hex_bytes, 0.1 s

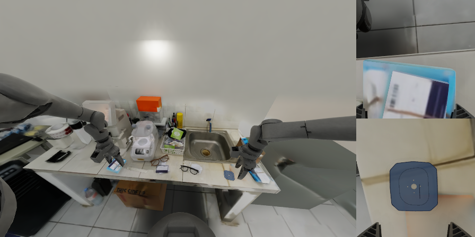R 396 649 355, 0 100 0, 28 0 96, 67. L -439 662 422, 0 100 0, -99 0 17, 86. Base. Camera 712, 0 55 84, 100 0 0

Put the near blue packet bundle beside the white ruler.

8008008008008008006E281680A8748078077F2508800800800
